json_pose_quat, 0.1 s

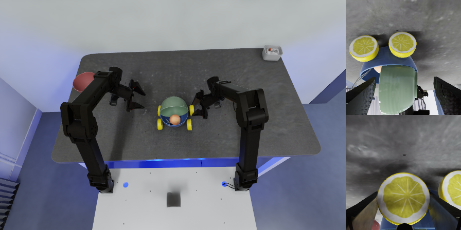R 381 -110 48, -1 63 -77, -100 0 1, 58. L 383 146 141, 6 -67 -74, 99 -2 10, 69. Camera -163 -17 920, 51 2 -86, -1 -100 -2
{"right": {"position": [0.381, -0.110, 0.048], "rotation": [0.236, -0.664, 0.667, 0.241], "gripper": 0.058}, "left": {"position": [0.383, 0.146, 0.141], "rotation": [0.285, 0.680, 0.638, -0.222], "gripper": 0.069}}

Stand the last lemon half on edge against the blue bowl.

{"right": {"position": [0.382, -0.104, 0.052], "rotation": [0.248, -0.662, 0.662, 0.247], "gripper": 0.048}, "left": {"position": [0.384, 0.146, 0.141]}}
